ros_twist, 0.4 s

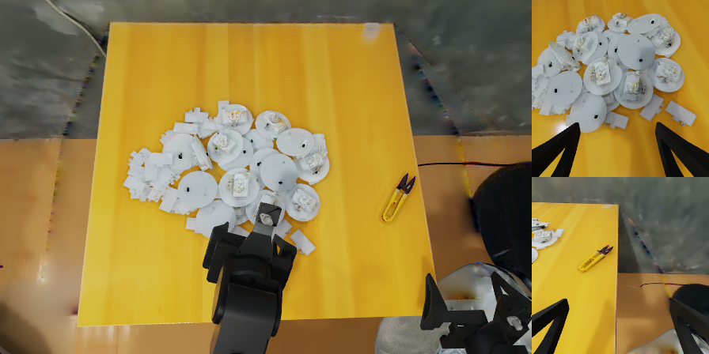R 443 -236 85, 93 -1 -36, 0 -100 3, 99. L 517 87 99, 71 -5 -71, -23 -96 -16, 73. Camera 362 98 759, 35 -5 -93, -3 -100 4

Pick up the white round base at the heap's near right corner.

right_twist: {linear: {x: 0.000, y: 0.000, z: 0.000}, angular: {x: 0.00, y: 0.00, z: 0.00}}
right_gripper: {position: 0.099}
left_twist: {linear: {x: 0.055, y: -0.100, z: -0.001}, angular: {x: 0.16, y: 0.27, z: -0.15}}
left_gripper: {position: 0.064}
